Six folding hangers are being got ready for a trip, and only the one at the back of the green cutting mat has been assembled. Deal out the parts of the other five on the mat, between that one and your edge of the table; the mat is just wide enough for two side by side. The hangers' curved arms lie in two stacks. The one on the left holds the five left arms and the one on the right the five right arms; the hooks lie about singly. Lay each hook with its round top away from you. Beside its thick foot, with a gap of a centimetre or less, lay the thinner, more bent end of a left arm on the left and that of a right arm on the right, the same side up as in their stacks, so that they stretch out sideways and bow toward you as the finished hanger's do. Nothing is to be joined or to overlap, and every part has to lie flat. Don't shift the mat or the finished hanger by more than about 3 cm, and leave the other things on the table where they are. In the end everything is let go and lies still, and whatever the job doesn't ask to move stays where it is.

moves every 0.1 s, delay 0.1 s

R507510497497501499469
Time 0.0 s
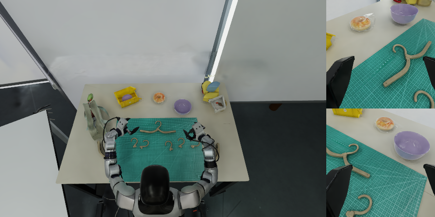C557 R544752382450535579583491556082e563750305 L454750395571531563568495427083e432749315

R513520494494501497469
R525536489487503494482
R532545486481505491500
R537553483475506489500
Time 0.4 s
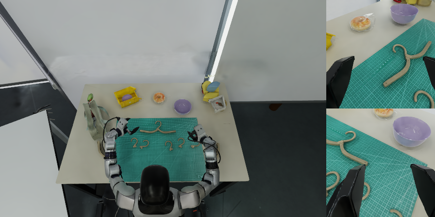C557 R550760378454544577584493555052e565749302 L454750395571531563568495427083e432749315

R537556482472506488500
R537556481472506489500
R536553482475505490500
R531543485482504492500
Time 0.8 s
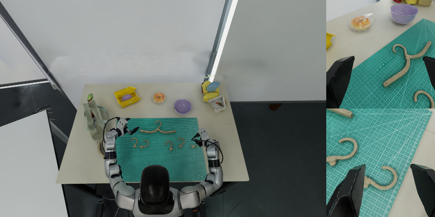C557 R562777371465571561586499551052e567746302 L454750395571531563568495427083e432749315

R525533489488502494500
R514516494494501497500
R507506498
R503500500
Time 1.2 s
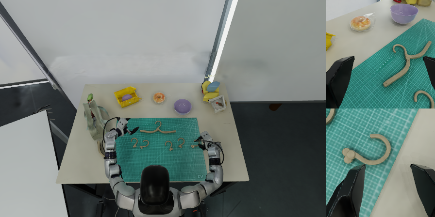C557 R569788367471581551587501549052e567745303 L454750395571531563568495427083e432749315

R502498501
R502498501
R502498501
hold
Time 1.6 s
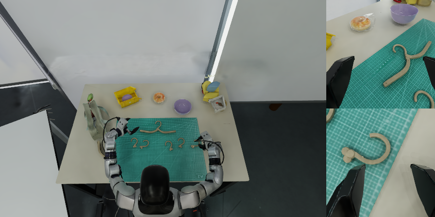C557 R569788367471581550587501549052e567745303 L454750395571531563568495427083e432749315

hold
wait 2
R496503508500499500470
R492507516500498500470
R490515519500497500483
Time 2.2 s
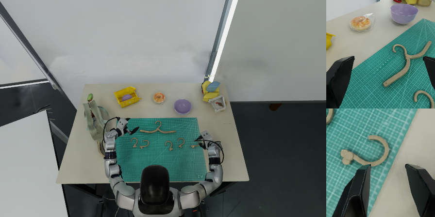C557 R569787369471581551587501549032e566744304 L454750395571531563568495427083e432749315

R492521516499497500500
R496521509
R499519503
R500512499
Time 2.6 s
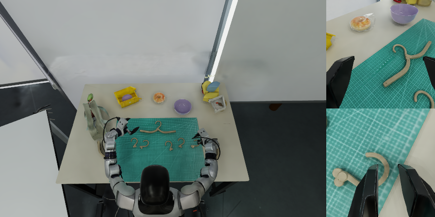C557 R566793374469581550586501551023e561745310 L454750395571531563568495427083e432749315

R498506500
R498503500
R498503499
R498503499
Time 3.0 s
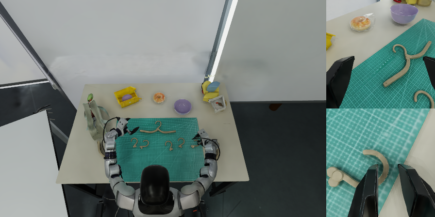C557 R567794374469581550586501551023e560745311 L454750395571531563568495427083e432749315

R497502500
R498502500
R499502499
hold
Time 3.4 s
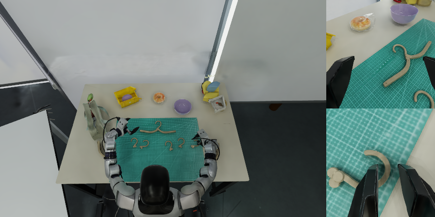C557 R566795374469581550586501552023e560746311 L454750395571531563568495427083e432749315

hold
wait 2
R500499500500500500477
R500499500500500500477
R500499500500500500490
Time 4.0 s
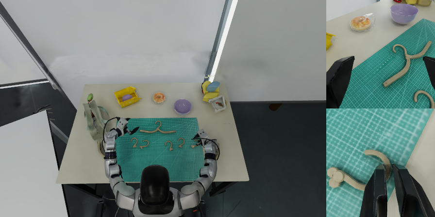C557 R566795374469581550586501552009e560746311 L454750395571531563568495427083e432749315

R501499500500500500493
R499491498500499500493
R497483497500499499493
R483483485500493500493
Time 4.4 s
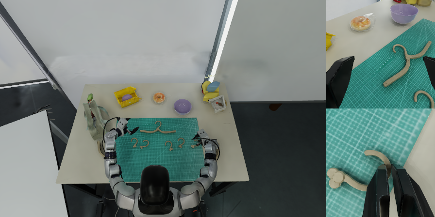C557 R566793374470581550585500552007e561746310 L454750395571531563568495427083e432749315

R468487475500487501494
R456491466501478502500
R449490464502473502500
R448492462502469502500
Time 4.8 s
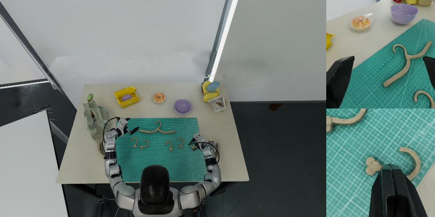C557 R557791365462582542575501566000e566747303 L454750395571531563568495427083e432749315

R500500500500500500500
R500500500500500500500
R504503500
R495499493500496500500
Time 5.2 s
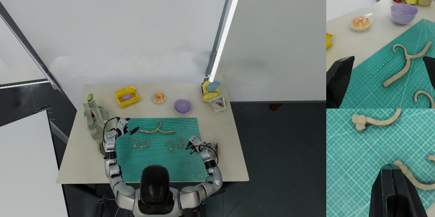C557 R551791361457582537567501574000e567747300 L454750395571531563568495427083e432749315

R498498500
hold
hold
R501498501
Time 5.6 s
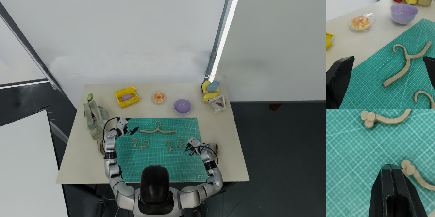C557 R550791360456582536565502576000e567748299 L454750395571531563568495427083e432749315

R505497504501510501540
R510496506502520501540
R515495508503538502540
R518495508503550502521
R521494507504558502508
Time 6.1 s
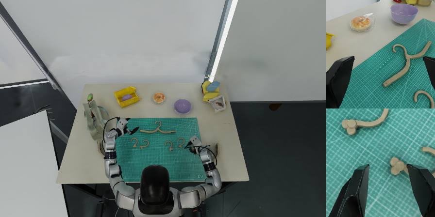C557 R552790362467580550584501554047e565752299 L454750395571531563568495427083e432749315

R527494504503562500500
R526494502502559500500
R521493502503557500500
R515494501502548502500
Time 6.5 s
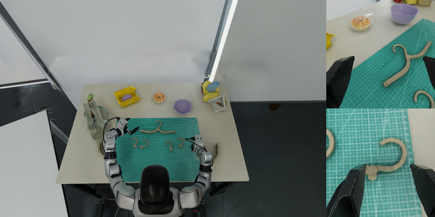C557 R559788363508576564599498489051e554761302 L454750395571531563568495427083e432749315

R517497498500537500500e478506507
R520496498500519496500e504499499
R500499501500506499500
R492501502
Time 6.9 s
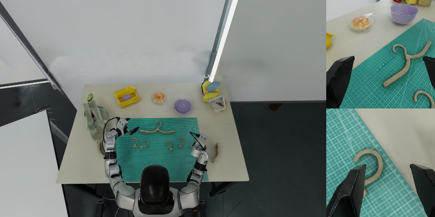C557 R564787362534575557586500449051e545764306 L454750395571531563568495427083e432749315

R493501502
R493499502500497499500
R493499502501497499500
R494499502
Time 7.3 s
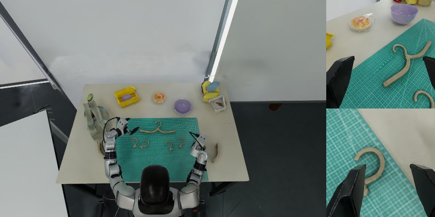C557 R563787362534576556586499449051e545764306 L454750395571531563568495427083e432749315

R497499501
hold
hold
hold
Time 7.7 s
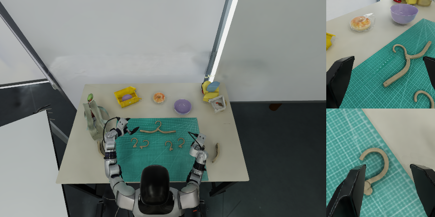C557 R562787362533575557587499450051e545764306 L454750395571531563568495427083e432749315

R503511504499500501471
R506520509498501501471
R507525507498502500483
R505524504
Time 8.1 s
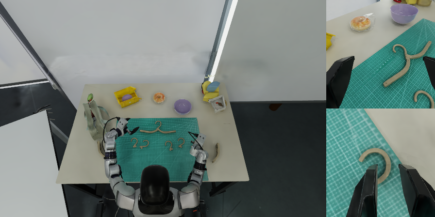C557 R563791364532576557587500451024e546764305 L454750395571531563568495427083e432749315

R503514501
R503505501
R503500501
R503500500
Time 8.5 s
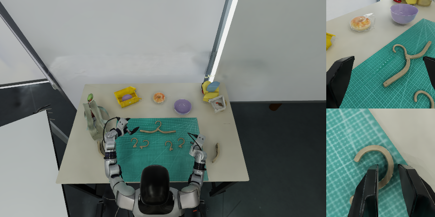C557 R563795364532576556587500450023e547764304 L454750395571531563568495427083e432749315

R503500500
R503499500
R503499500
R502499500
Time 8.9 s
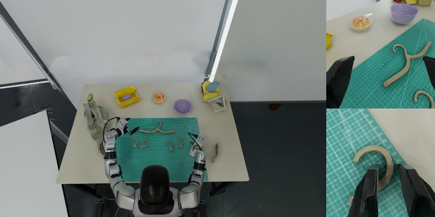C557 R563796364533576556587499450023e547764304 L454750395571531563568495427083e432749315

hold
hold
R500499500500500500477
R500499500500500500477
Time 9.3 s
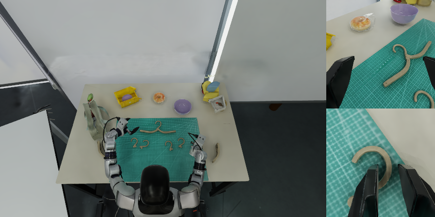C557 R563796364533576556587499450016e547764304 L454750395571531563568495427083e432749315

R500499500500500500490
R500499501500500500492
R497490499500499500492
R495482496500498500492
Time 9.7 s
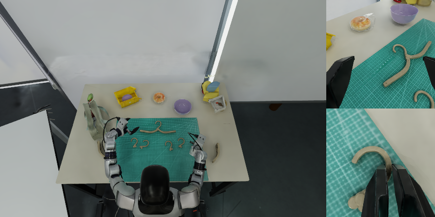C557 R564795364534576555586499449008e546765304 L454750395571531563568495427083e432749315

R478483483501489501492
R464489471501481501492
R454494461501470500492e501516471
R451494459501464500492e513511467
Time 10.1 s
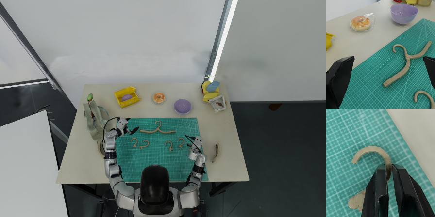C557 R557791358525577559592499461008e545767301 L454750395571531563568495427083e432749315

R447495458501459500492
R439496458501457503492
R444498457501461502492
R445500456500465502492
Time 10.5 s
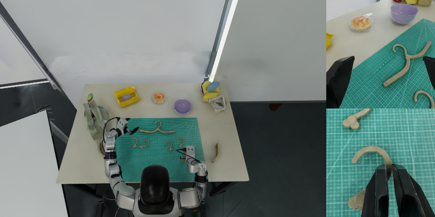C557 R543790345499576565600497505008e550769289 L454750395571531563568495427083e432749315

R455506464499476503492
R465512470499485502492
R480517482499493502492
R493518490
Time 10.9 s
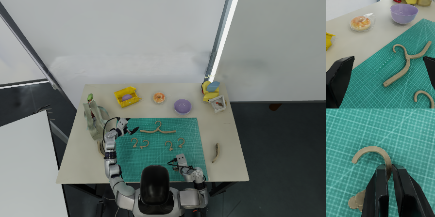C557 R528792334478575562595501532008e552770282 L454750395571531563568495427083e432749315

R500512497
R501507498
R500504497
R499504496
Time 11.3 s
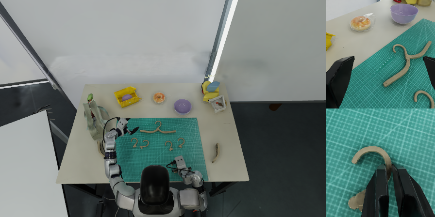C557 R528794334478575563594499534008e550771279 L454750395571531563568495427083e432749315

R499504496
R499504496
R499502497
R499501499
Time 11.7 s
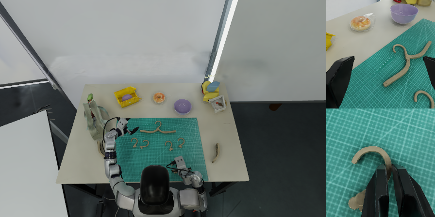C557 R527795333478576562594500534008e550771278 L454750395571531563568495427083e432749315

hold
hold
hold
hold
R500500500500500500540 L500506496498499502470
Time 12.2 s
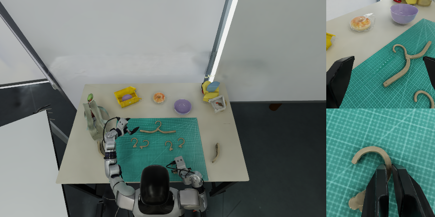C557 R527795333478576561594500534008e550771278 L454750395571531563568495427083e432749315

R500500500500500500540 L499512492496498503470
R500491502500500500534 L499523485491495508481
R499482503500500500514e522487517 L498530480487492512500
R493481519498495501500e527479537 L498535476482490515500
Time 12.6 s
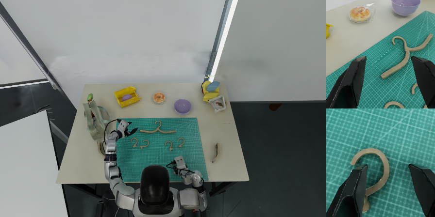C557 R528794334479576562594499533049e551770281 L454756392567539563571494430054e431751313

R488486533496493501500 L497537475479488517500
R482493551494489501500 L495539474477487517500
R484499557493486498500 L493541473475487517500
R490503559493486496500e492464556 L494539474478488514500
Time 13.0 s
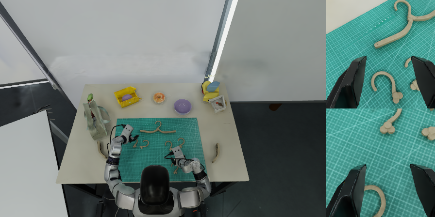C557 R522787348470576558589501545051e556762298 L454768384549565558580493440053e430753311

R495505557493488494500e499454547 L495536477481490512500
R500505547496493495500 L495528482487493508500
R496504536498496498500 L494522485491495506500
R501502521 L496512492496497503500
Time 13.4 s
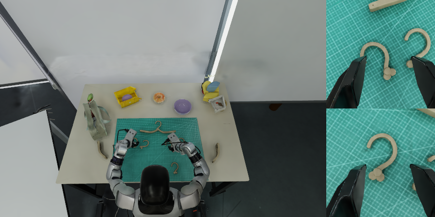C557 R519788366466582546582501558051e553749314 L453780377535581547586492450053e433754312

R502497513 L497507496498498502500
R501494508 L497503499
R501492508503501500500 L497503499
R501492507503500500500 L498503499
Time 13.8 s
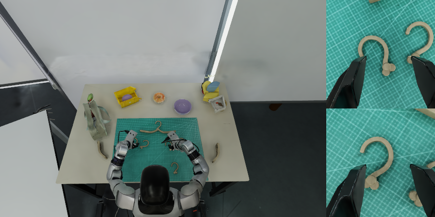C557 R519790368467583544581502558051e552747316 L453781376533582546587492451053e433755311

R500491507504500501500 L497503499
R500492506503500501500 L498502499
R500494504
R501497502
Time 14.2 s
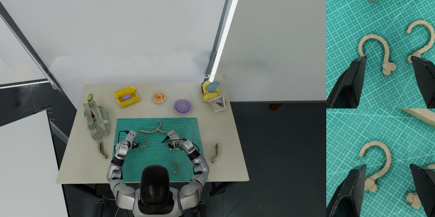C557 R519789369466582546581501559051e552747316 L452782376532583546587493452053e433755311

R502499501
hold
hold
hold
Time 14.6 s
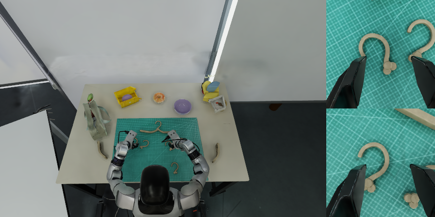C557 R520788370466582547581500558051e552747317 L452782376532583546587493452053e433755311

hold
R497505504500501500472 L502506504500500500470
R495509508500500500472 L505512508500500500470
R495515508500500499483 L505519509500500500482
R497518506 L504520508
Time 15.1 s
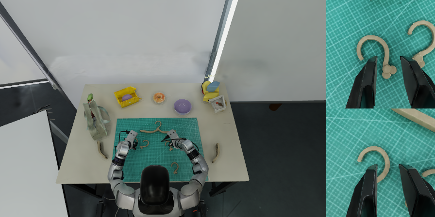C557 R519790371466581547581501558024e551747317 L453785377532583546587492452026e434756311

R498517502 L502517506
R499515500 L500514503
R500510499 L500508501
R499506498 L500503501
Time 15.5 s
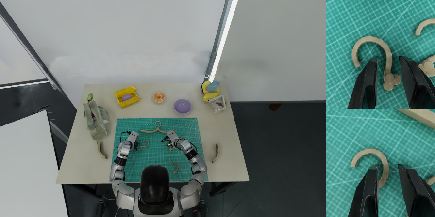C557 R518794373466581548581500558023e550748317 L454791379532583546588493453024e436758311

R500504498
R499503498
R499503498
R499503498
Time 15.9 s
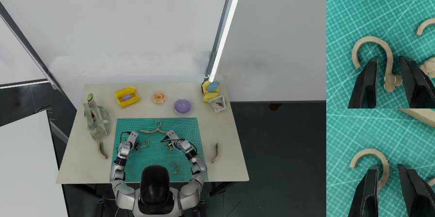C557 R518794373466581548581500558023e550748317 L454791379532583546588493452024e436758311

R500503498
R500502499
hold
hold
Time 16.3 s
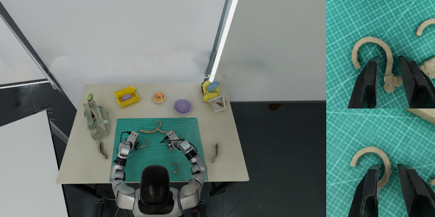C557 R518795372467582547581500558023e550748317 L454791379532583546588493452024e436758311

hold
hold
R500499500500500500477 L500500500499500500476
R500499500500500500477 L500500500499500500476
R500499500500500501490 L500500500500500500489
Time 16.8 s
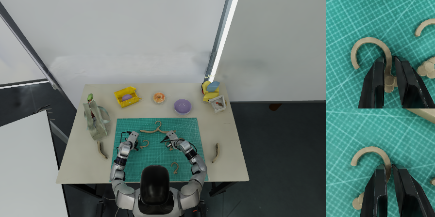C557 R518795372467582547581500558009e550748317 L454791379532583546587493452010e436758311

R500499500500500501493 L500500499500500500494
R500492500500500500493 L500489498500500500494
R501485500500500500493 L501478496500501500494
R505484492500505500493 L510470481500503499494
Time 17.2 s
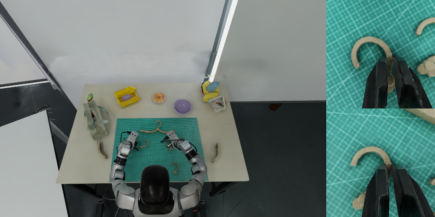C557 R518794372466582547581500558008e550749317 L453790378531583546588494452008e435757311

R509485485500511501493 L520469467501506499494
R513489475500519501493 L530481449501509498494
R516491470500525501493 L539494434498513496494
R516493471501524502493e498530474 L547503429498514494494
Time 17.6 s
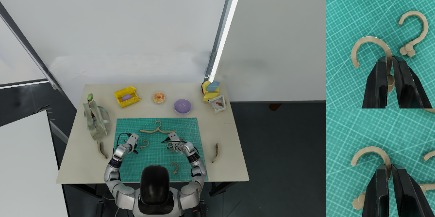C557 R521792365476583551590500544008e550753313 L456783369529584546586497449008e429754308

R519494476502521501493e511517475 L543504434500513495494
R516502481502513500493 L531508455501508496494e491508476
R500510481500505502493 L522512470501505496494e491503480
R502512490 L512515484500502497494
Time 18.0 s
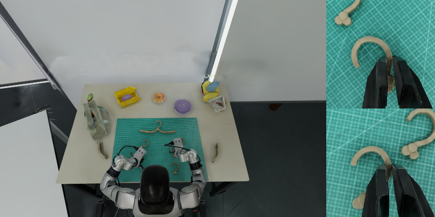C557 R527792356487582556598500522008e551761305 L468786348537584540579494439008e426759299

R501511496e507501492 L508515494
R499507499e507498496 L502508500
R499505498 L502504500e497498498
R496504497 Le497496500
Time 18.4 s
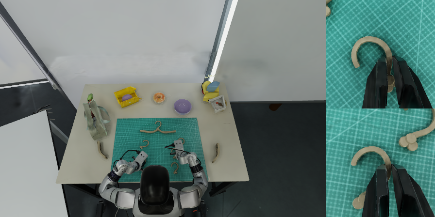C557 R528794355489581557598499520008e552762302 L470791345539583540578493437008e424759295

R498503497
R499503497 L502499500
R499502497
R499502498
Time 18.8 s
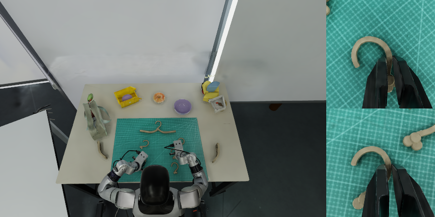C557 R527795355489581557598499521008e552762302 L470791345539583540578493438008e424759295

hold
hold
hold
hold
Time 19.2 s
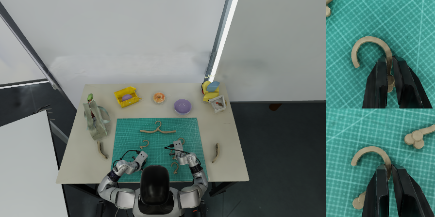C557 R527795354488582557598499521008e552762302 L470791346539583540578493438008e424759295

hold
R500500500500500501540 L501501499500500500540
R500499500500500501540 L500500500500500500540
R501491501500500500535 L500491502500500500536
R502483502500500500515 L500482503500500500517e492481512
R509481512500502501500 L500481522500502500505e496476525
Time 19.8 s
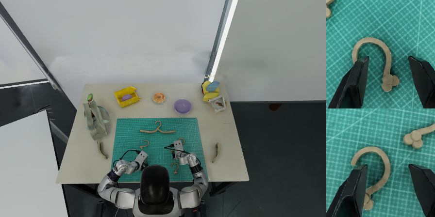C557 R527794354489581557598499521049e553762302 L470789346540582541578493438049e424757297

R518484522500504501500 L501487538499503500500
R527490533499507500500e508477518 L503495552498504500500
R532494539499509500500e507474520 L496501560498503502500
R529498534499509500500 L493504552499502503500
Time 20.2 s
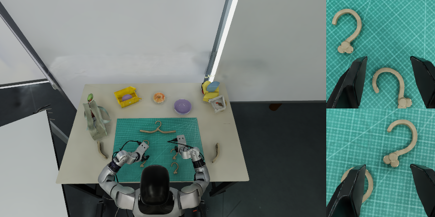C557 R533788363491581558599500516051e555756307 L473783359544581538574491433052e425750307

R522501525499506500500 L492505542500501503500
R513501514500503500500 L495504523
R508499507 L497501512
R503498503 L498499505
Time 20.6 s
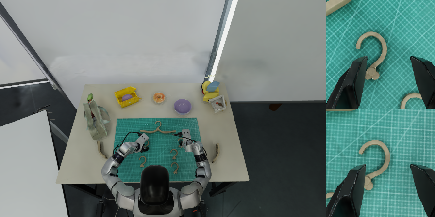C557 R540788370494582557599500510051e556751311 L472784371543583536573491432052e429745314

R502497502 L499496505
R501497502 L499496505
R501497502 L499496505
R501497502 L499497505
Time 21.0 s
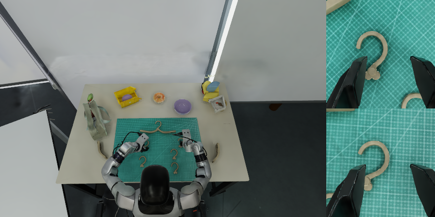C557 R540788370494582557599500510051e556751311 L472784371543583536573492432052e429745314

R501498502 L500498503
R500498501 L500499502
hold
hold
